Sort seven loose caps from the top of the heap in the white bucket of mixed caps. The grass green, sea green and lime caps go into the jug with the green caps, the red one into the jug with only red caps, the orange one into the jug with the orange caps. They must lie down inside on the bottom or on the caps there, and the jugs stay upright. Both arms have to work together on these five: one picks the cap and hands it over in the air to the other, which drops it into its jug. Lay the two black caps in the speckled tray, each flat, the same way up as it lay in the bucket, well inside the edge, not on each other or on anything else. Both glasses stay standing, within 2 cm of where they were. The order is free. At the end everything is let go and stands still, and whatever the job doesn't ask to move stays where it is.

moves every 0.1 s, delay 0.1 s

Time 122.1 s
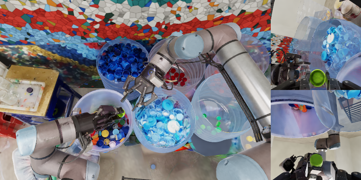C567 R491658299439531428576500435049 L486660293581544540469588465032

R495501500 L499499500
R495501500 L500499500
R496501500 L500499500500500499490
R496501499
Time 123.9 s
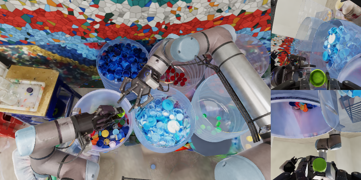C567 R488659298439531428576500435049 L485659293581543540470589465032

R487508485
R490506488
R494504491
R497501495499500501460
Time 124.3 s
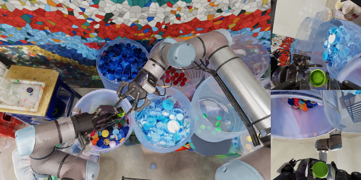C567 R485661295439531428576500435049 L485659293581543540470589465032

R499500497499500501460
R500499498500500501460
hold
R500500499500500500462
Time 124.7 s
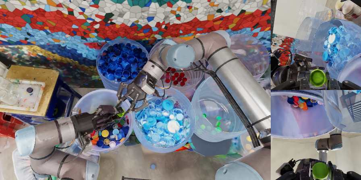C567 R485662294439531427576500435034 L485659293581543540470589465032

R500500499500500500468
R500499499500500500468
R500499499500500500468
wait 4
L500500499500500500514
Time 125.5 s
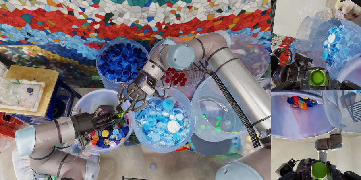C567 R485662294438531427576500435031 L485659293581543540470589465032

L500499499500500500514
L496497497500500500514
L491495495500500500514
L487494493500500500509
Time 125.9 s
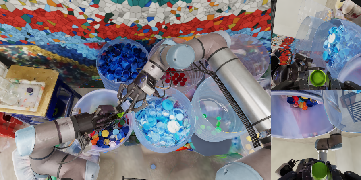C567 R484662293438531427576500435031 L485658293581543540470589465041

L484493492
R506499502 L485501494499500502500
R512499504 L486508497498500504500
R517498505 L488515500498500507500
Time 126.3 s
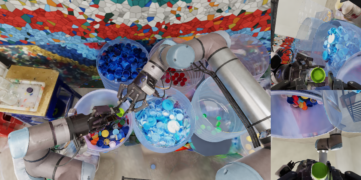C567 R485661293439531427576500435031 L482657292581543540470589465045

R521498507 L489520502497499508500
R523498507 L489523503497499509500
R524498508 L490523503497499510500
R519499506 L492518502497499508500
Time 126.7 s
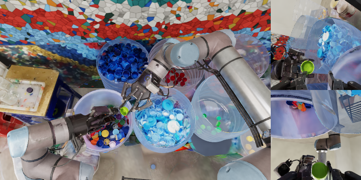C567 R489661295439531427576500435031 L479661292578549540465586463045

R519498506 L492518502496499508487
R520498506501500499490 L493518503495498509487
R521498506 L492520503493497510487
R523498506502500498490 L491522504492496511490
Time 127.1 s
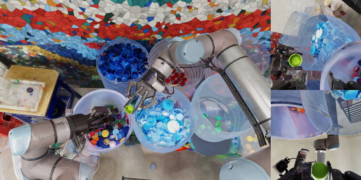C567 R494661296439531427576500435031 L477666293574556539459582460039

R520498505 L492519503493496509500
R521498506504500498490 L492519503490493509500
R521498506505500497490 L492520503487490508500
R519499506505500497490 L493517503486489506500
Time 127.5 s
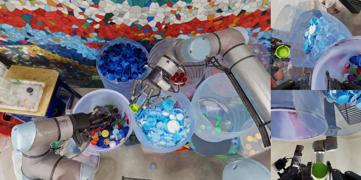C567 R499660298439533428576500435031 L475671293567564537455575452032

R520498506505500496490 L493518503484486506500
R521498506506500496490 L492519503482483506500
R517499505505500497490 L494515503485486504500
R518499505506500497490 L493516503484483504500
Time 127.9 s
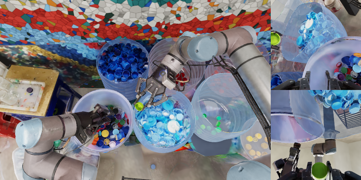C567 R503659299440538429576501436031 L473675294560572535457566438032

R520499505506500496490 L493517503483482504500
R522498505507500495490 L493518503481479505500
R523498506508500495490 L492520503480476505500
R524498506509500494490 L492520503480474505500
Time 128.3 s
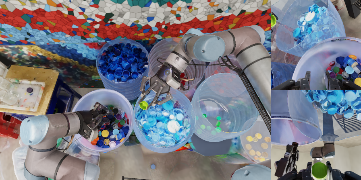C567 R508659300441543431577502436031 L472679295552578533466555424032

R525498507509500494490 L492520503480473505500
R519498505507500495490 L494516503485479504500
R520498505507500495490 L494515503486479504500
R520499505508500495490 L494515503486478504500
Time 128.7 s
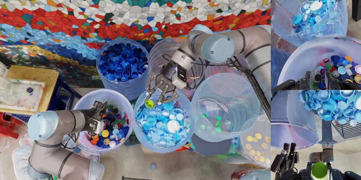C567 R513658301444551435577503436031 L470684295543585530482541411032

R522499506509500494490 L494516503485475504500
R523498506510500494490 L494517503485473504500
R519499505507500495490 L495514502488478503500
R519499505508500495490 L495514502489477503500
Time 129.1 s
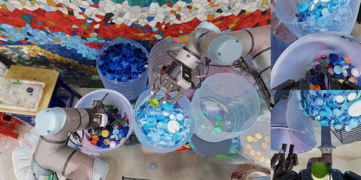C567 R518658303446557438577504436031 L468687296535590527499529404032

R520499505508500494490 L495514502489476503500
R522498506509500494490 L495515503488474503500
R524498506510500493490 L494516503488471503500
R525498507511500493490 L494517503488470504500
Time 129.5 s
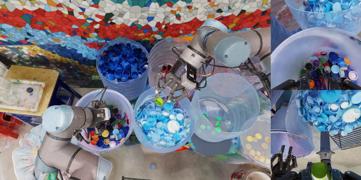C567 R522658304449564442577505437031 L467690297528593525518520404032

R525498507512500492490 L494518503488469504500
R525498507512500492490 L494518503489468504500
R525498507512500492490 L494518504489468504500
R520499505509500494490 L495514503492476503500
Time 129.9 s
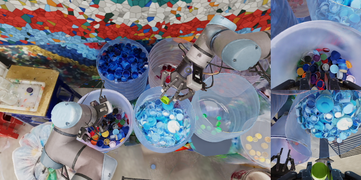C567 R528657305453572449578507438031 L465694297519596521541512410032

R520499505509500493490 L495513503492475503500
R520499505510500493490 L495514503493475503500
R522499506511500492490 L495515503493472503500
R524499506512499492490 L494517503493469503500
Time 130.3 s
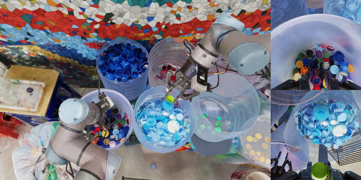C567 R533657306457578455579508439031 L464698298513598518560507420032

R525498506512499492490 L494517503493468504500
R526498507512499491490 L494518503494467504500
R526498507512499491490 L494518504494467504500
R526498507513500491490 L494519504495467504500
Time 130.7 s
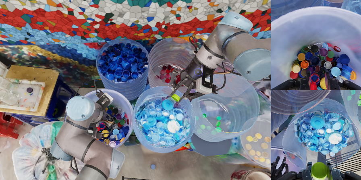C567 R538656308463585463580509440031 L463702299506599515579505438032

R526499506513500491490 L494519504496466503500
R526499506513500491490 L494520504496466503500
R520499505510500493490 L495515503497474502500
R520499505510499493490 L495516504498474501500
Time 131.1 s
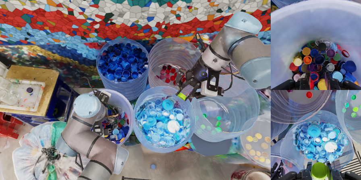C567 R544656309469591472581509441031 L461706300499599512592505462032

R521499506510499493490 L495516504499474500500
R517499505508499494490 L496513503500479499500
R518499505508500493490 L496515504500477498500
R520499505509500493490 L495518504500475498500
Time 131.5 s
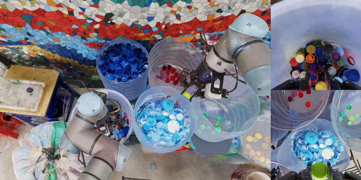C567 R549656310474594480582510443031 L460709301497599510598505482032

R522499505510500492490 L494522504500473498500
R524499506511499492490 L494524505500471497500
R520499505510499493490 L494521504501475498500
R521499505510499492490 L494521504501477498500
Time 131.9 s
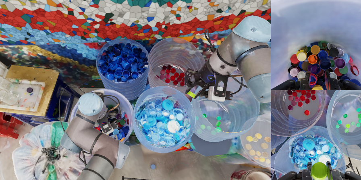C567 R553655311480597487582509444031 L459713302497599510600503504032

R522499506511499492490 L494521505501478498500
R523500506511499492490 L494522505500478498500
R524500506511499491490 L495518504500483498500
R524500506511499491490 L496514503500487499500
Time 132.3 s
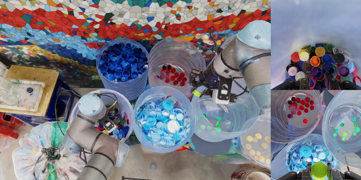C567 R559655313486599496583509446031 L458718303497599511597501522032

R525500506512499491490 L497510501500492499500
R525499506512499491490 L498508500500495500500
R522499505511499492490 L499506500499496500500
R522500505510499492490 L499505499
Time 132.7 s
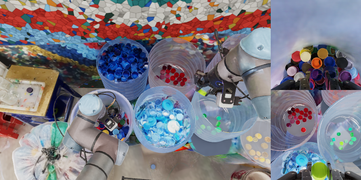C567 R564655314493600505584509447031 L457720304497599511595500530032

R523500505510499492490 L499504499
R524500505510499492490 L499503500
R525500506511500491490
R525500506511500491490
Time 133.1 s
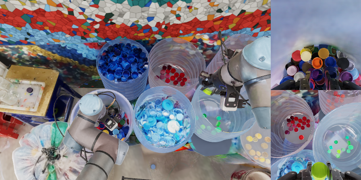C567 R570655315500599514585508449031 L457721304496599510595500532032

R526501506510500491490
R526501506510499492490
R526501506510499492490
R526501506510499492490
